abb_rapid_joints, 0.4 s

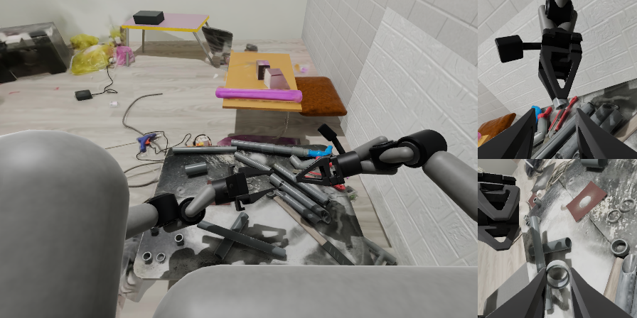R joints -2 50 -9 -120 44 54 -59, 433 -86 144, -3 91 -41, 70 -27 -65, 20. L joints -16 55 -54 -105 -1 -42 -10, 400 -4 174, 25 -97 0, -82 -21 -53, 35. Torso joints 160. Base. Camera 63 58 611, 68 2 -73, 1 -100 -2
T_ROB_R: MoveAbsJ [-2.3,50.3,-9.4,-120.1,44.1,53.7,-59.2], vmax, fine, tool0;
T_ROB_R: g_MoveTo 20.0;
T_ROB_L: MoveAbsJ [-16.2,54.9,-54.4,-105.2,-0.6,-41.9,-10.1], vmax, fine, tool0;
T_ROB_L: g_MoveTo 34.9;
Set_torso [160.0];
Set_base [0.0,0.0,0.0];

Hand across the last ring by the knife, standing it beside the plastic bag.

T_ROB_R: MoveAbsJ [2.8,46.2,-6.8,-117.1,52.3,52.1,-62.8], vmax, fine, tool0;
T_ROB_R: g_MoveTo 14.9;
T_ROB_L: g_MoveTo 35.6;
Set_base [0.0,0.1,0.0];
